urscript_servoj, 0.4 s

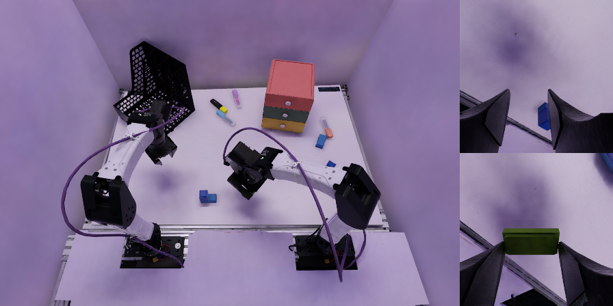R joints 54 92 67 -47 0 5, 183 -44 83, 18 25 -95, 76 -65 -3, 62. L joints -11 88 78 -69 -14 -51, 285 268 149, 23 22 -95, 67 -75 -1, 43. Camera -185 8 952, 52 2 -86, 0 -100 -2
servoj([0.9388, 1.6051, 1.1760, -0.8272, -0.0062, 0.0874]) # right
rq_move(64) # right
servoj([-0.1874, 1.5341, 1.3625, -1.2048, -0.2527, -0.8852]) # left
rq_move(121) # left

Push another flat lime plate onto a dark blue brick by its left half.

servoj([1.0501, 1.7599, 1.4205, -0.9140, 0.1553, 0.5049]) # right
rq_move(106) # right
rq_move(120) # left
